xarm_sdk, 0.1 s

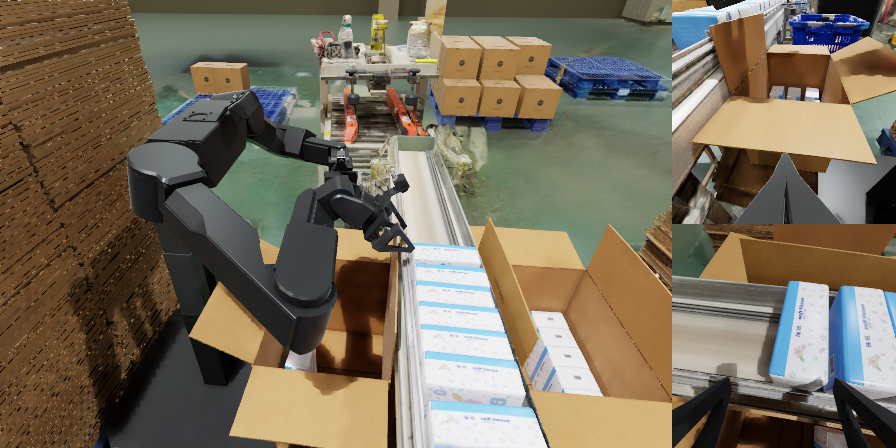R 459 -127 458, 81 9 -58, 15 -99 5, 82. L 296 171 360, 13 -96 -26, -99 -13 0, 0. Camera 386 -788 933, -9 82 -56, 99 11 0
right.set_servo_cartesian([459.2, -127.1, 457.9, 175.0, -54.3, 12.5])
right.set_gripper_position(695)
left.set_servo_cartesian([296.0, 171.0, 360.5, -179.6, -75.2, -82.9])
left.set_gripper_position(0)

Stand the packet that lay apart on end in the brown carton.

right.set_servo_cartesian([464.2, -132.9, 456.0, 175.0, -54.1, 11.4])
right.set_gripper_position(699)
